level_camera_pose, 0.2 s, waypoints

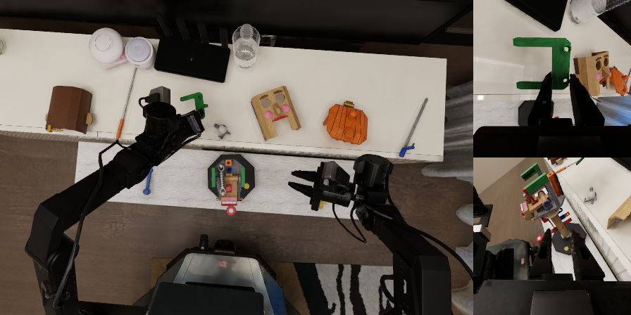R 137 713 -18, -94 26 23, 32 42 85, 23. L -104 747 151, 40 71 58, 83 -54 9, 24. Camera 870, -1 100 5, 100 1 0
R534678245406526523532542585023 L474687288540571558583446509024

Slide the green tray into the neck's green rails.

R531675249406524523532549581024 L478680286546565561576436510000
